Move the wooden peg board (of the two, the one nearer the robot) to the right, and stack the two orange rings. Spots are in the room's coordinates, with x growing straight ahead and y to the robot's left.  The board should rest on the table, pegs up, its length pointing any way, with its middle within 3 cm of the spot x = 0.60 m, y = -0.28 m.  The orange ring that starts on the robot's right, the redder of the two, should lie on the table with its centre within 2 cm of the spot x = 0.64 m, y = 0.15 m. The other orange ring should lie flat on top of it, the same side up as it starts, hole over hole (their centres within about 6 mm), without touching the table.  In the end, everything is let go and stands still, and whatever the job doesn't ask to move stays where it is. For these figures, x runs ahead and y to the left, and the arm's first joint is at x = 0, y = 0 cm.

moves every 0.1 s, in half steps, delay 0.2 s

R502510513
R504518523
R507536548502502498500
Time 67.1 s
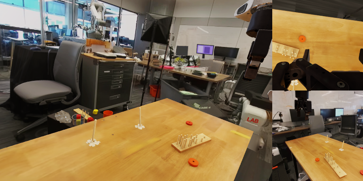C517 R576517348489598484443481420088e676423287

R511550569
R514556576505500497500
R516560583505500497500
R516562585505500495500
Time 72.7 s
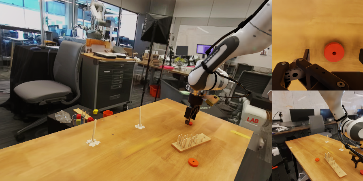C517 R591600445500600499434500425088e621459360

hold
hold
hold
hold
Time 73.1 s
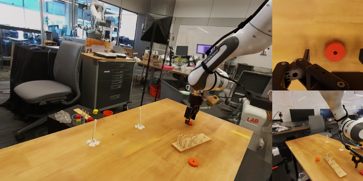C517 R591600445500600499434499425088e621460360

hold
R500500500502500498460
R500500500502500498460
R500500498500500498460
R501500496500500498460
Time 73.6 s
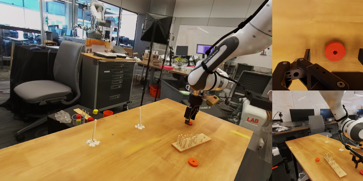C517 R591600446499600499434499425081e621460360

R503500496500500498460
R502500498500500498460
R504500499500500498460
R506498499500500498461
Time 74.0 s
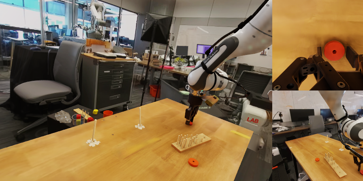C517 R590600445499600500434499425044e621460360

R506500499500500498465
R504500499500500498465
R502500498500500500465
hold
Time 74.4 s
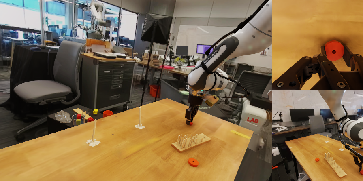C517 R591600446500600500434500425036e621459360

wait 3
R500486498
R501472496
R480458480
R458444463
R454444456
R444452444
R441464438
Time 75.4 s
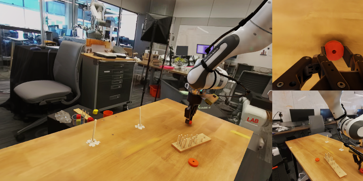C517 R587597444499600501435500424036e620458358

R438474431
R457480447
R455482448
R451484448
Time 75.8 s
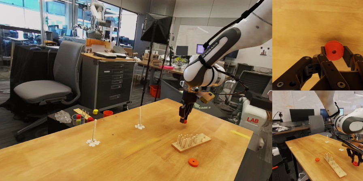C517 R577594436499600500435499424036e617454353

R442484444
R454484454
R448484453
R444482450
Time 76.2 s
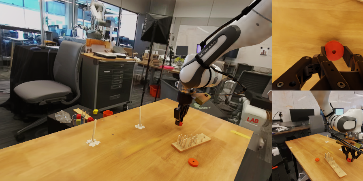C517 R568594428499600500435499424036e614453350

R437482445
R450484456
R446484453
R444484450
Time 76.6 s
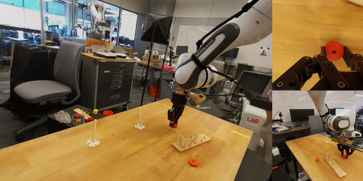C517 R560593421500600500435499424036e610453346

R435484445
R450484456
R444486454
R440486454
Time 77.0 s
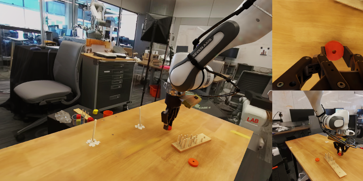C517 R551593414500600500435500424036e607453343

R429486447
R441486460
R437486459
R433490456
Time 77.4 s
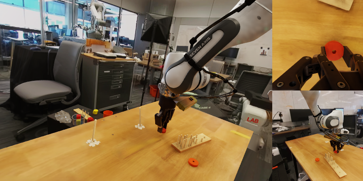C517 R543593406500600500435500424036e604453339

R426492451
R440494462
R438502461
R442508464
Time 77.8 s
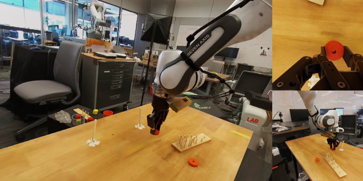C517 R533592399498600501435500424036e602453336

R441512466
R448512472
R457518479
R466520487
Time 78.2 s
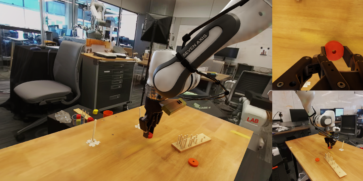C517 R526592393498600501435500424036e599455333

R473522493
R477520493
R477518493
R478512496
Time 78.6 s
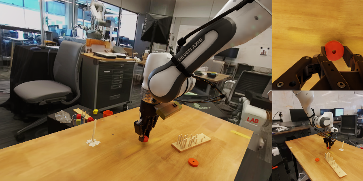C517 R522595390499600501435500424036e596457332

R482512499
R484514499
R487518502
R487514502
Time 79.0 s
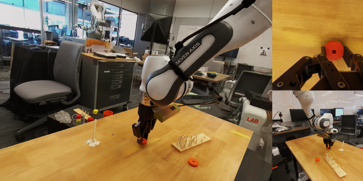C517 R521598389499600501435500424036e595459332

R485510501
R485504503
R485502503
R485502501
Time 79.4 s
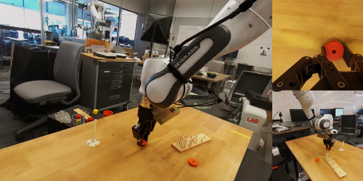C517 R521600389500600500435500424036e594461333

R485502501
R489502502
R494502501
hold
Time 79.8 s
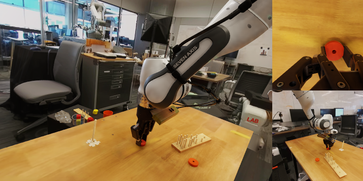C517 R520600389499600501434500424036e594461333

hold
hold
hold
hold
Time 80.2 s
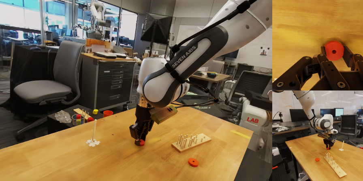C517 R519600389500600500434500425036e594462334

hold
R502500498500500498526
R502500498500500498526
R502500498500500498526
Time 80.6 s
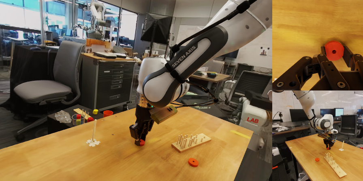C517 R519600389500600500434500425036e594462334

R500498500500500500518
R498496502500500500510
R498494502
R498494502
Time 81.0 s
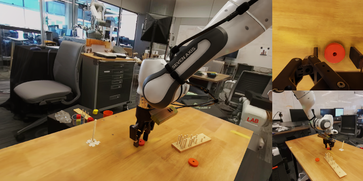C517 R520600389501600500434500425061e594462334

R500496500
hold
hold
hold
